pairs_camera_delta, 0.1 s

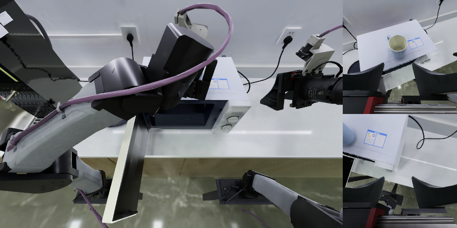R 341 -54 430, -21 -26 94, 97 -20 15, 86. L 46 -103 400, 34 -52 79, 93 31 -20, 87. Camera 668, 0 -56 -83

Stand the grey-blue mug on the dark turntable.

R: position x=+0 y=+0 z=+0 grip=+1 | L: position x=+10 y=-3 z=+15 rotation rx=-0.9 ry=-1.1 rz=-0.2
